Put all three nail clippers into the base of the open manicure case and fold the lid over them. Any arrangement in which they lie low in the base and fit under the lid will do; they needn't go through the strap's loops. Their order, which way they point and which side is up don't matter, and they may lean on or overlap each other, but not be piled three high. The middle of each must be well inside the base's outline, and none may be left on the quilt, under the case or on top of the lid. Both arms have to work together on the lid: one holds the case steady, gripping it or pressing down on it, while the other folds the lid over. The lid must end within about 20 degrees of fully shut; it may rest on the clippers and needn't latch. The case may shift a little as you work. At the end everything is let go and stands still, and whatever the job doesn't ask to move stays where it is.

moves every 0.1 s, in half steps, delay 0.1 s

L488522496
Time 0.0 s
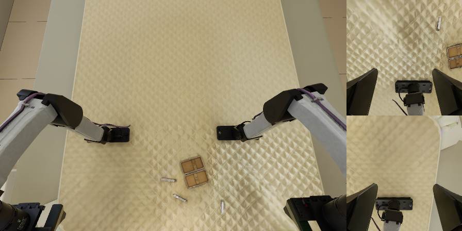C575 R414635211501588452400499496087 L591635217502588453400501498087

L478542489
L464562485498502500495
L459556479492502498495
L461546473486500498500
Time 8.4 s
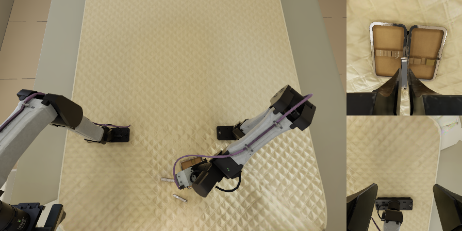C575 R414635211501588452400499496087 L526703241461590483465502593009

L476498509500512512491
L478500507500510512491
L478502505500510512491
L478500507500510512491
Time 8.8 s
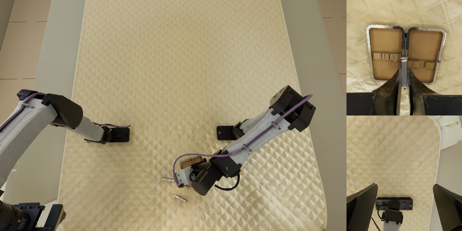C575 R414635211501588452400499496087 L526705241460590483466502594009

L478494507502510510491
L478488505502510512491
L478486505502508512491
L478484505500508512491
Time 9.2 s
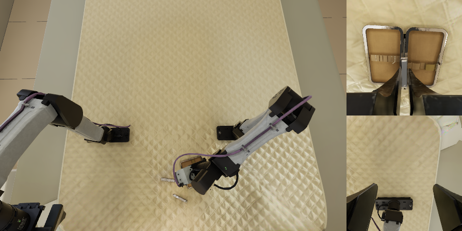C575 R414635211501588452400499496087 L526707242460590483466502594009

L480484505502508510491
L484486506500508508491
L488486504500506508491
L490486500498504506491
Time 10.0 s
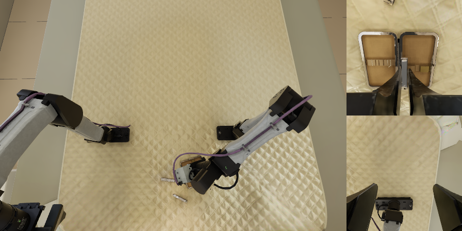C575 R414635211501588452400499496087 L523705243455588486470500595009

L498494496
L498496496
L498496496
L498498496
L498498496
L498498496
L498498496
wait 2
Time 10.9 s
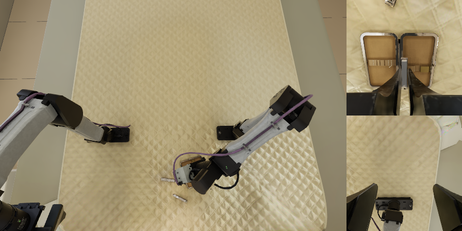C575 R414635211501588452400499496087 L523705242455588485470500595009

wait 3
L500506504
L500510506502500498491
L498514510
L500518512
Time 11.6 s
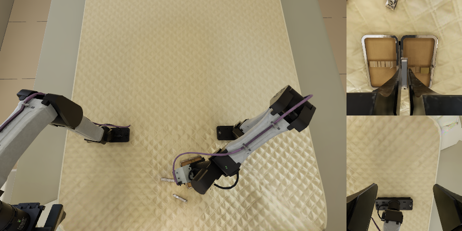C575 R414635211501588452400499496087 L522704242454587485470501596009

L502518512
L506520510504498494491
L510522510506496492491
L512522510506496492491
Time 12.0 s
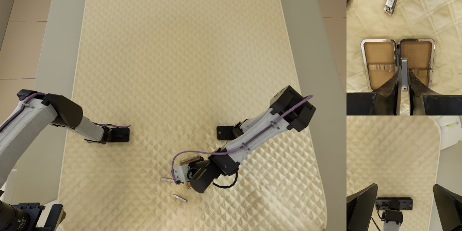C575 R414635211501588452400499496087 L521704243453587485472501596009

L514522508506496492491
L514522508506496492491
L512520508504496494491
L512514506502496494491
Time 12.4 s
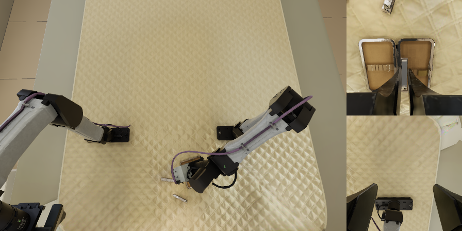C575 R414635211501588452400499496087 L521705243454588486471500596009

L510512506
L508510504
L508508504
L504504502
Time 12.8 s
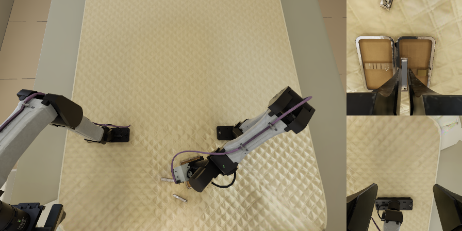C575 R414635211501588452400499496087 L522707244456589486470500595009

hold
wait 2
L492498498
L488498496
L488498496
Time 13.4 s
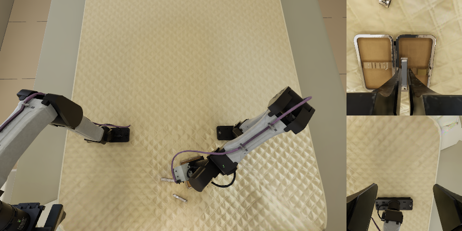C575 R414635211501588452400499496087 L522707244457589486470500595009

L482494491
L476490487
L476488485
L478484483498498506491
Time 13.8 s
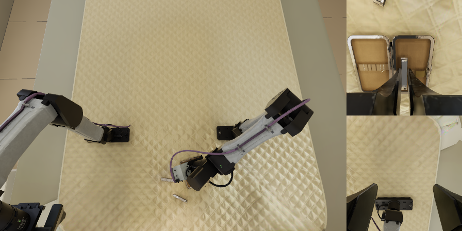C575 R414635211501588452400499496087 L522709245458590488470499595009

L480480483496498506491
L482480483496500506491
L482482483496500506491
L482482483496500506491
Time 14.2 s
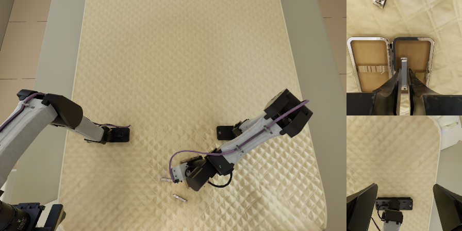C575 R414635211501588452400499496087 L521709244458590487470499595009

L486486488
L492492494
hold
hold
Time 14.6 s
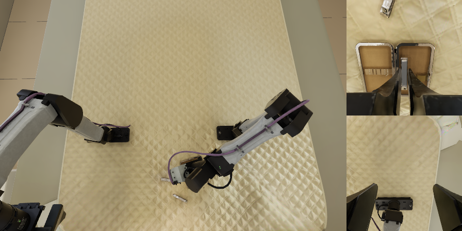C575 R414635211501588452400499496087 L519707243456589486470500595009

hold
L502508502502500498491
L504514504504500496491
L506514504504500496491
L504510502
L502504502502500498514
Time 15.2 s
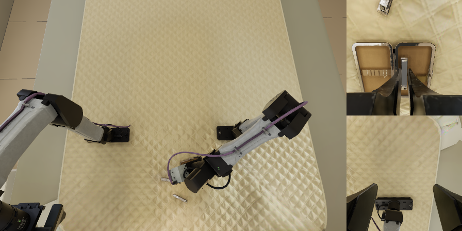C575 R414635211501588452400499496087 L520708243458590487470499595009

L500502502502502498509
L500502502500502500507
hold
L504502504
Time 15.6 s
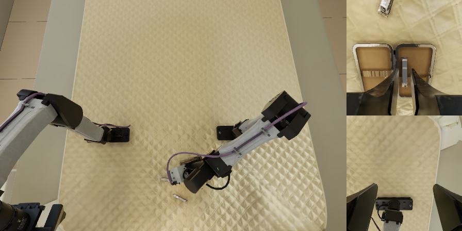C575 R414635211501588452400499496087 L519709243458590487470499595018

L504502504
L504502504
L496478500496500508500
L490452494490500516500
L486434494490502516500
L488426496492502512500
L472430491500514504504
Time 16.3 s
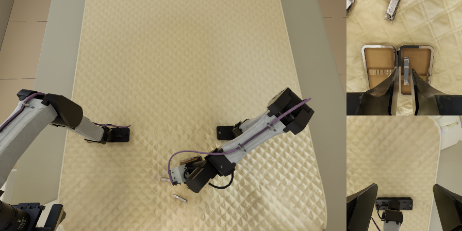C575 R414635211501588452400499496087 L517702241452586482470503595018

L454434487504526496500
L439454482506538494509
L434486486510546488507
L440516496514552484508
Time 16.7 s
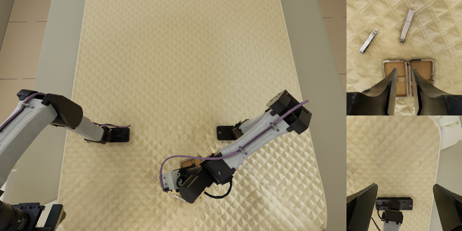C575 R414635211501588452400499496087 L507691234449585485480505598027

L442524500512552484500
L458518507510542490500
L470524513510536492500
L480528515510530494500
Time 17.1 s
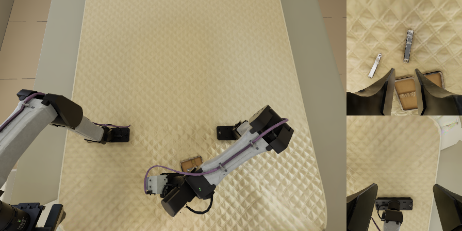C575 R414635211501588452400499496087 L498694230451587496498504600031

L480532513510526494500
L482530513508522494500
L486522516508520494500
L490518516508514496500
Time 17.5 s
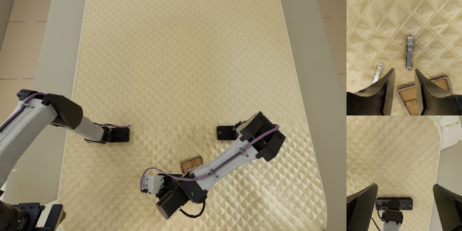C575 R414635211501588452400499496087 L495699229453588501508503600031

L495520518508510498500
L497524518510508498500
L497528518508508498500
L497532518508508498500
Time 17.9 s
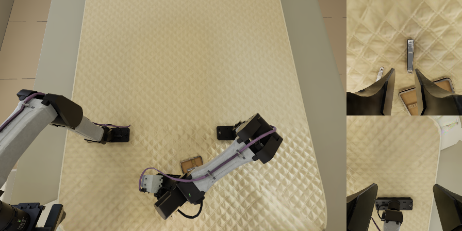C575 R414635211501588452400499496087 L494700229454589503510502599031

L498526516508506498500
L499522518508506498500
L499520520508506498500
L499518518508506498500
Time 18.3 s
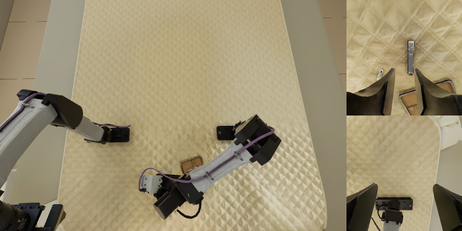C575 R414635211501588452400499496087 L494701229454589503511502599031

L499518520508506498500
L499518520508506498500
L502516516506506498500
L504512512504504498500
L504508508
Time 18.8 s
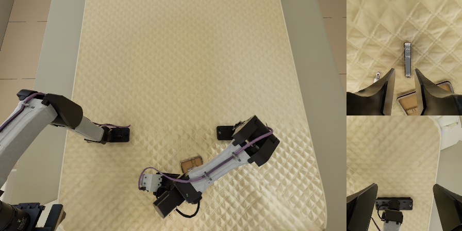C575 R414635211501588452400499496087 L494703231454589506513500599031

L502504504
hold
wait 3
L500512500500494500500
L500524500500488500500
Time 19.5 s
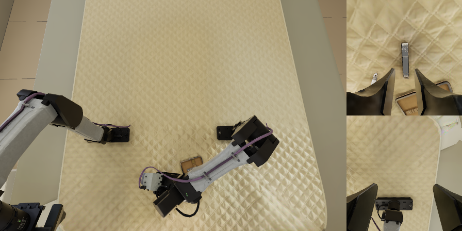C575 R414635211501588452400499496087 L494704231455589507514499599031

L500536500500488500500
L496540496500490500500
L494536490498492502500
L492530488496492502500
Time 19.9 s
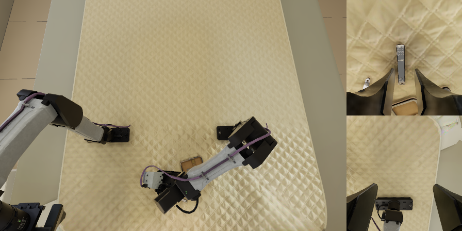C575 R414635211501588452400499496087 L494710233455589508512497599031

L494518488496494502496
L494514488496494502500
L498514492498494500470
L502514494500494498472
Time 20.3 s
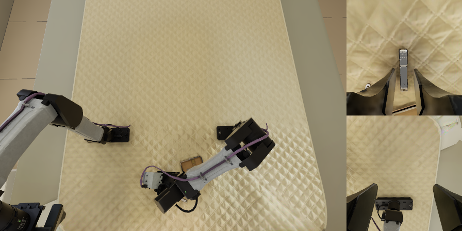C575 R414635211501588452400499496087 L493711232453588506511499599014

L506514496500494496486
L506514496500494496488
L506514494500494496488
L506514494500494496488
L508484496500494496490
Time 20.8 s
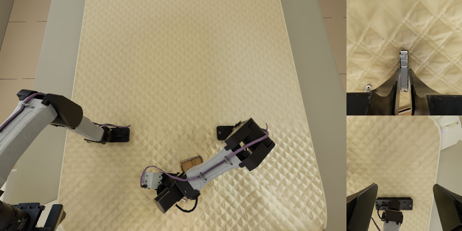C575 R414635211501588452400499496087 L493711232453588506511499599012

L510454498498494496490
L530420513498486496490
L545386523498474498490
L563380538496468500490
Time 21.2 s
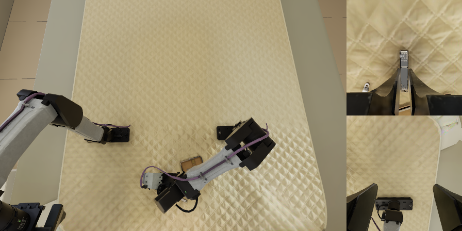C575 R414635211501588452400499496087 L496709234455589506506497600012

L573392548494464504490
L578424552496464502490
L580458552498464498490
L579474548498464498490
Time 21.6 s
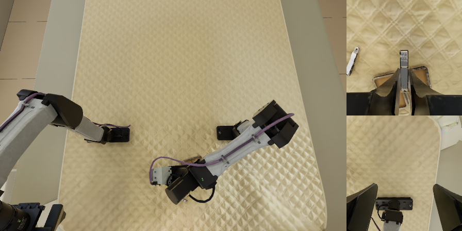C575 R414635211501588452400499496087 L506699242454589498491498600012

L573480544494466502490
L547474523492474504490
L528480511490478508490
L514488500488480510490
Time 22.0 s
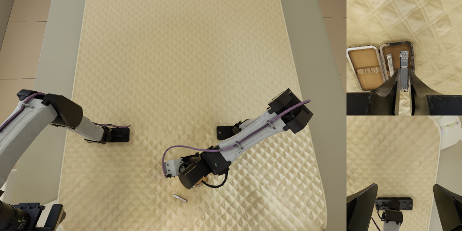C575 R414635211501588452400499496087 L516700249458590495479496598012

L518498503488482508490
L510492498488486510490
L498482488486488514490
L490480484486490514490
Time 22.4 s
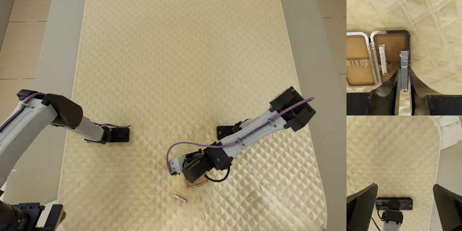C575 R414635211501588452400499496087 L521706253461592493472496596012

L489480482486494514490
L487480482486496514490
L487482482486496512490
L487484482486496512490
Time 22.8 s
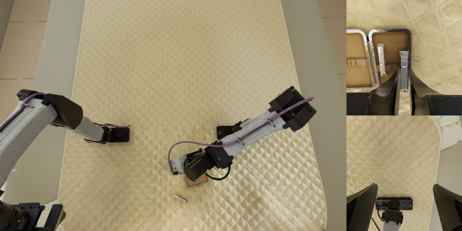C575 R414635211501588452400499496087 L522708253460591491471496596012

L485482482486496512490
L487478482488498510490
L487476482488498510490
L487476482488498510490
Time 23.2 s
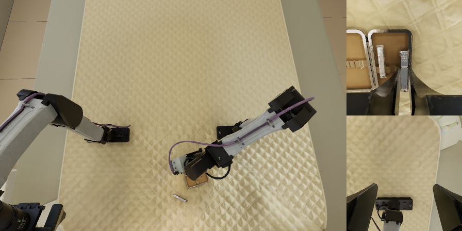C575 R414635211501588452400499496087 L522709253459591490470497595012

L487476482488498510490
L487474482488498510490
L486474484490498510490
L488478488492498508490
L494486494496500504490
L498492498
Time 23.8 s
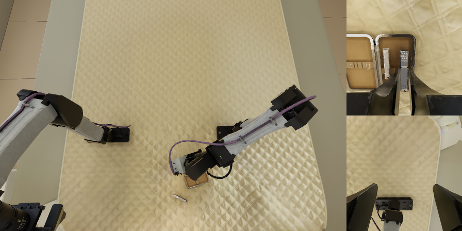C575 R414635211501588452400499496087 L520706251455588486470500595012

L500496500
L498496500
hold
hold
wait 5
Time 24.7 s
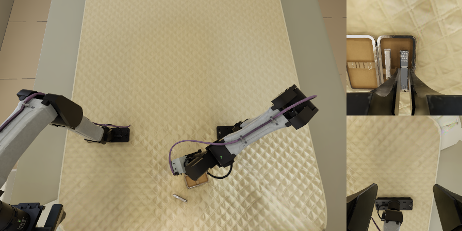C575 R414635211501588452400499496087 L519706250455588485470500595012

hold
L504502502
L504502502
hold
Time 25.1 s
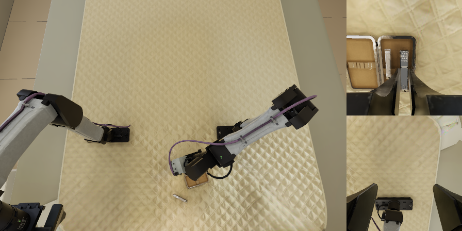C575 R414635211501588452400499496087 L520706251455588485470500595012

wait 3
L502510504502500496490
L506518506504500494490
L508522506504500492490
L508526506506500490490
L508524506506500490490
L506518506504500492490
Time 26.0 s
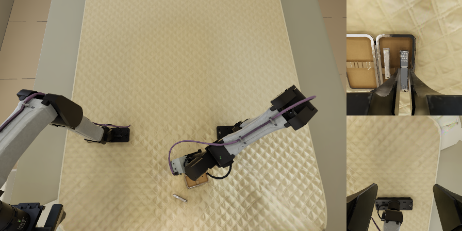C575 R414635211501588452400499496087 L520708251457590487470499595012

L504512504502500496514
L504510502502500496509
L504510502502500496507
L504510502
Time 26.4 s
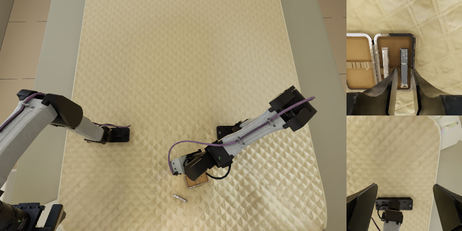C575 R414635211501588452400499496087 L520708251458590487470499595021

L504510502
L504510502
L502506502
L492478496494498508500
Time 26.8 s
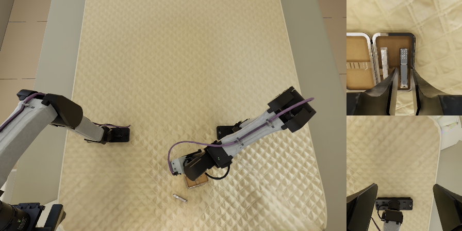C575 R414635211501588452400499496087 L521709252459590488470499595021

L484452492487498520500
L482432485487500518500
L485420482490502516500
L485428462496516506500
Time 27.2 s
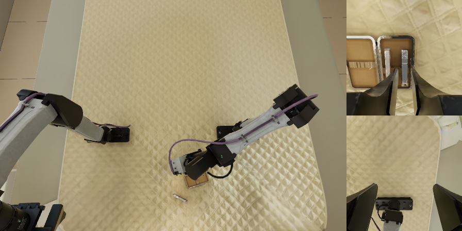C575 R414635211501588452400499496087 L518701250453587484470501595020

L488440446500530500500
L488460436504544496505
L486484442508554494505
L487500454510560494507
